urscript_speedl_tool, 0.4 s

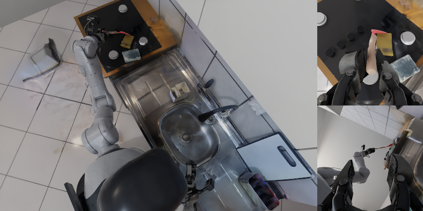R 168 1003 -2, -2 -35 93, 32 88 34, 58. L -320 916 762, 25 51 83, 97 -8 -24, 10. Camera 1203, 0 95 31, 100 0 0

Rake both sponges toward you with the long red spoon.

speedl(in_tool([0.000, 0.000, 0.000, 0.00, 0.00, 0.00]), a=5) # right
rq_move(132) # right
speedl(in_tool([0.031, 0.117, -0.049, -0.14, 0.05, 0.07]), a=5) # left
rq_move(255) # left
